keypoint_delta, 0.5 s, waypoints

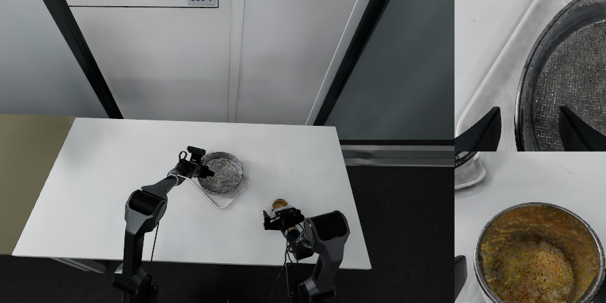R 225 1027 383, -19 53 83, 98 0 22, 100. L -110 1024 572, 12 89 45, 97 0 -26, 48. Camera 1058, 1 83 55, 100 -2 0

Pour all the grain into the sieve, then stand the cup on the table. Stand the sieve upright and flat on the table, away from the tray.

R501500500501500502501499501 L497498502494499505503498502
